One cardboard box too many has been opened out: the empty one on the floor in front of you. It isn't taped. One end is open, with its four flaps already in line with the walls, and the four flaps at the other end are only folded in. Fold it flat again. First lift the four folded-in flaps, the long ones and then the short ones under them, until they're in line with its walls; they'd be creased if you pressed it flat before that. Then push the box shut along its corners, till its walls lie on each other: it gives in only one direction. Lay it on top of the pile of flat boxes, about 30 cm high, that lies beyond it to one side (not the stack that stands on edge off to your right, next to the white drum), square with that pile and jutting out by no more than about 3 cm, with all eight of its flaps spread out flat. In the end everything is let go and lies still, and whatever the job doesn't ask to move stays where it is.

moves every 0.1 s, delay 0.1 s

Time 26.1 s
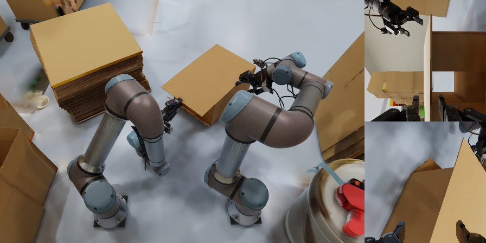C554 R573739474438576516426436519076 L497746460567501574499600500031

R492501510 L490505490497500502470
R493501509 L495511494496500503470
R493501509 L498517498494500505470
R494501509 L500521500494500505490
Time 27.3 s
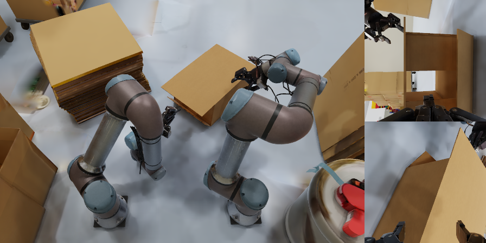C554 R568740480438576516426436519076 L495756458566516573489599488001

R496500505 L500514501496500504500
R496501505 L500513501496500503500
R497501504 L500512501496500503500
R497501504 L500510502497500502500
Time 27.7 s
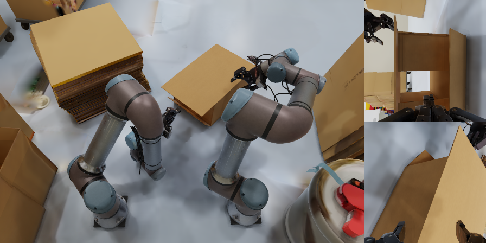C554 R568740481438576516426436519076 L495760458566520572486598485001

R497500503 L500509502497500502500
R497500503 L500508502497500502500
R497500503 L501508501498500502500
R498500503 L501507501
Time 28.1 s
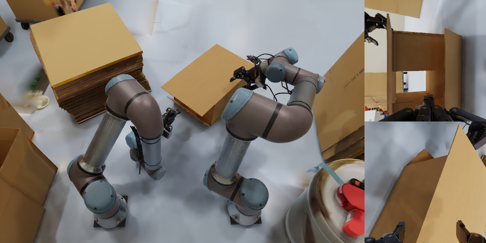C554 R567740482438576516426436519076 L495762458566523572484597483001

R498500503 L501506501498500502500
R498500503 L500505501
R498500502 L500505501
R498500502 L500504501
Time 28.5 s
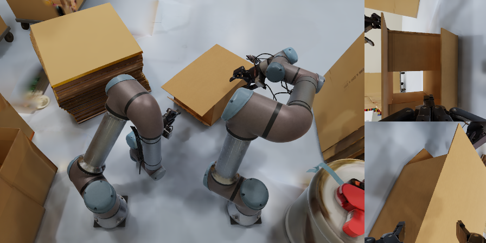C554 R567740482438576516426436519076 L495764458565525571483597481001

R498500502 L500503501499500501500
R498500502 L500503501
R498500502 L500504501498500501500
R499500502 L500504501
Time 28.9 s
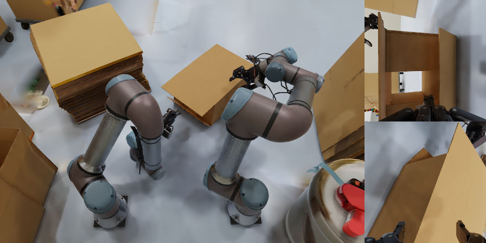C554 R566740483438576516426436519076 L495765458565526571482596481001

L500504501
R499500501 L500504501498500501500
L500504501
L500504501
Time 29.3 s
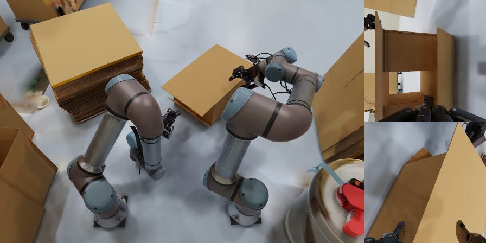C554 R566740483438576516426436519076 L496766458565528571481596479001

L500502501
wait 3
R499510502
R496529504
R495539505
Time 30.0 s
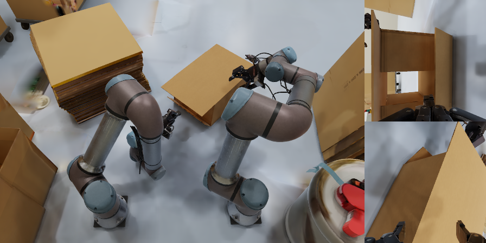C554 R566741484438577516426436519076 L496767459565529571481596478001

R495535504
R496525503
R497515501
R498508500
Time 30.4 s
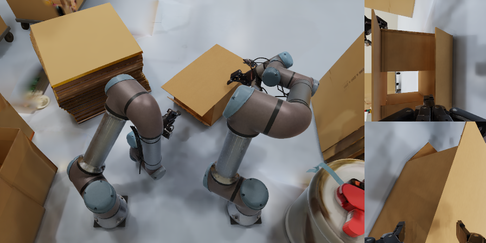C554 R565749485438577516426436519076 L496767459565529571481596478001

R499504500
R499502500
hold
hold
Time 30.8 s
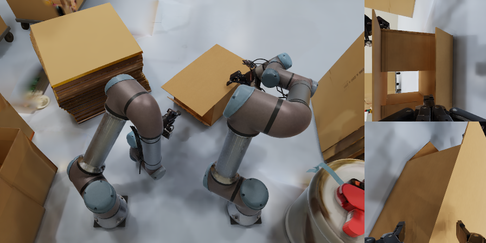C554 R564750485438577516426436519076 L496767459565529571481596478001

hold
R500501500
R501502500
R501503500
R501503500
R501503500
R501504500
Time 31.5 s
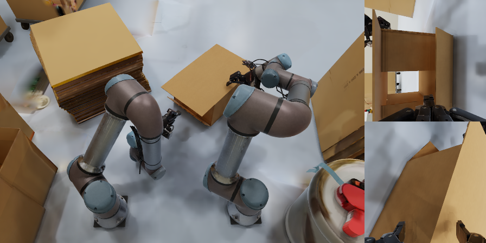C554 R564751485438576516426436519076 L496767459565529571481596478001

R501504500
R500504500
R500504500
R500504500
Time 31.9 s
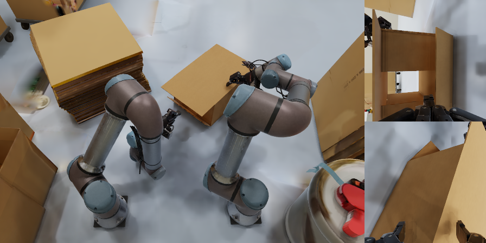C554 R564752485438576516426436519076 L496767459565529571481596478001

R501504500
R501504500
R501504500
R501504500
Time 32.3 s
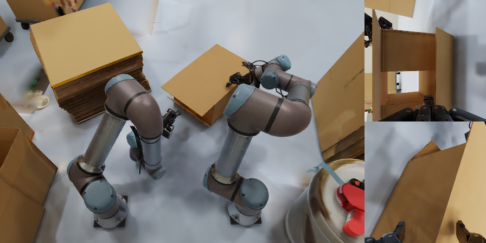C554 R564753485438576516426436519076 L496767459565529571481596478001

R501504500
R501504500
R501504500
R501504500
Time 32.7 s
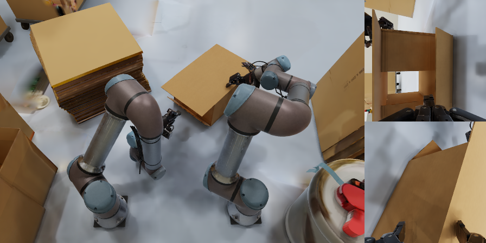C554 R564754485438576516426436519076 L496767459565529571481596478001

R501504500
R500500500
hold
R500499500
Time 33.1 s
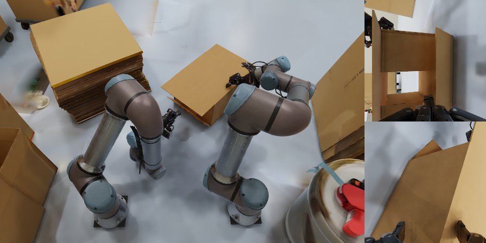C554 R564754485437576516426435519076 L496767459565529571481596478001

R500498499
R500497499
R500496499
R500496499
R500498500
hold
R501500500
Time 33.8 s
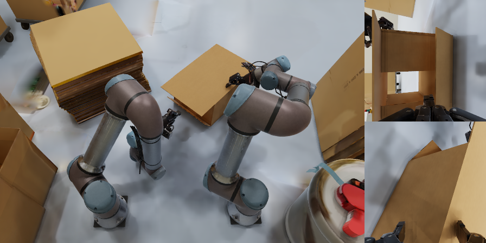C554 R564754485437576516426435519076 L496767459565529571481596478001

R501501500
R501502500
R501503500
R501502500
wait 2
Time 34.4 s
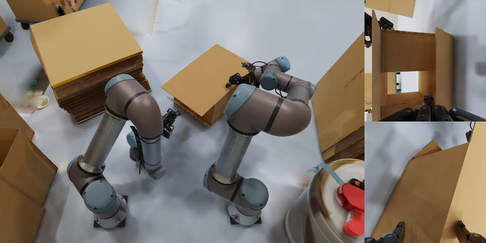C554 R564754485437576516426435519076 L496767459565529571481596478001

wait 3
L504501505
L508502509
L512503513499500501500
L515503516
L516504517
L516503518
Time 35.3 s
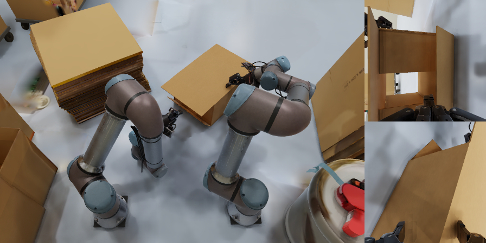C554 R564754485437576516426435519076 L498768461565530570480595478001

L516502518500500501500
L514502516
L514505516499500502500
L514506516498500503500
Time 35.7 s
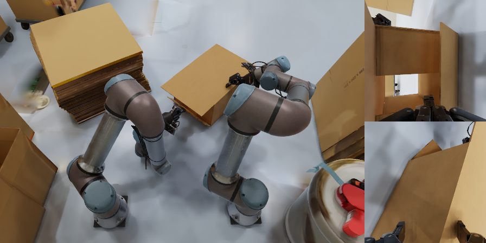C554 R564754485437576516426435519076 L502768465564530570479595478001

L514508516497500503500
L515509517496500503500
L515508517496500503500
L512506514497500502500
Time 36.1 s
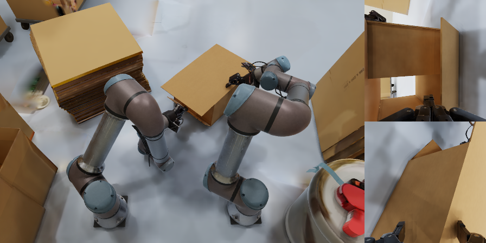C554 R564754485437576516426435519076 L506770469564534569477594475001

L508510510496499504500
L504514506495499505500
L501518503493499506500
L500521502492500507500
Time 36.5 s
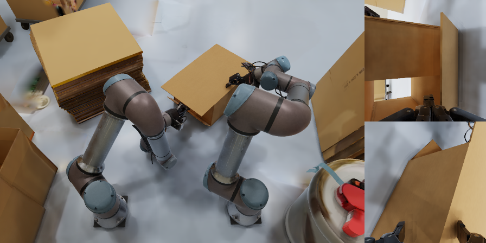C554 R564754485437576516426435519076 L508773471562538568474592472001

L500518501493500506500
L498518498493500506500
L495518496493500506500
L493519493493500506500
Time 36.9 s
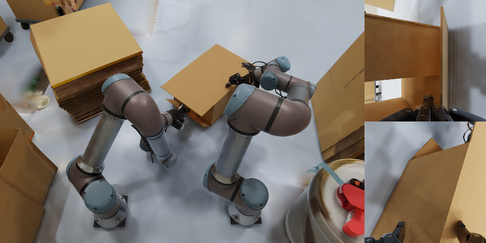C554 R564754485437576516426435519076 L508778471560546566469589466001

L491520491493500507500
L491519491493500506500
L491519491493500506500
L491519491493500506500
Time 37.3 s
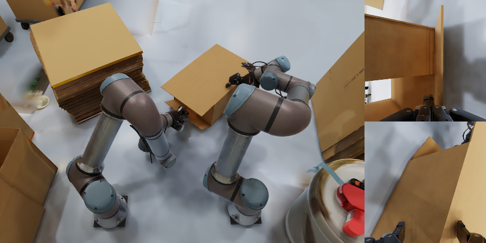C554 R564754485437576516426435519076 L506783469557553563464585461001

L491520491493500506500
L491520491493500506500
L491519492493500506500
L493514494495499504500
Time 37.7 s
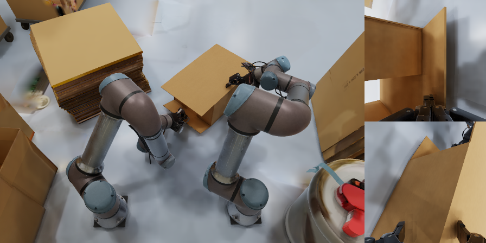C554 R564754485437576516426435519076 L504788467554559559460580457001

L495509496497499503500
L499499501500504499500
L502491504503509496500
L504486506504512494500
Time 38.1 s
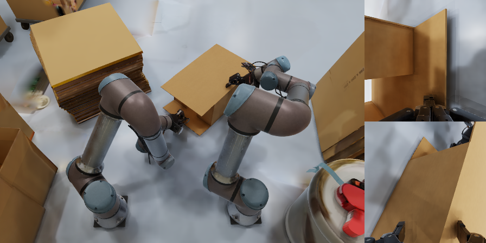C554 R564754485437576516426435519076 L503790466553562557457578454001

L505484508505513493500
L505483508506514492500
L504483508506513492500
L504484507505512493500
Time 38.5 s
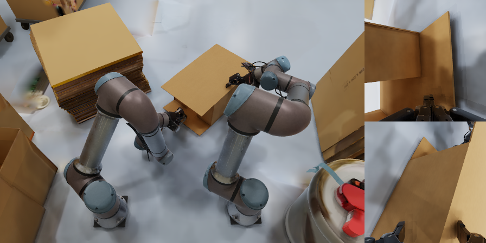C554 R564754485437576516426435519076 L504787468562557553457582462001

L503486507505511494500
L503487506504510494500
L503488506504510495500
L502489505504509495500
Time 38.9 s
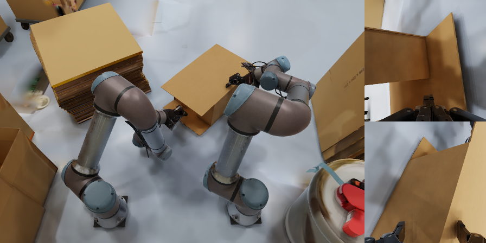C554 R564754485437576516426435519076 L505783469570552549459586469001

L502490505504508496500
L502491505503507496500
L502492504503506497500
L501493504502505497500
